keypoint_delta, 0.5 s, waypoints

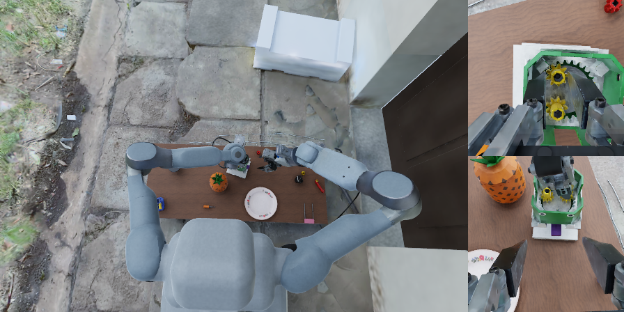R 120 1177 351, -56 82 13, 22 0 98, 54. L 21 1261 401, 8 97 25, 97 -1 -26, 21. Camera 1529, 0 95 31, 100 0 0

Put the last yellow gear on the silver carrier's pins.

R500500500499500495501500504 L496446486497500501505500498
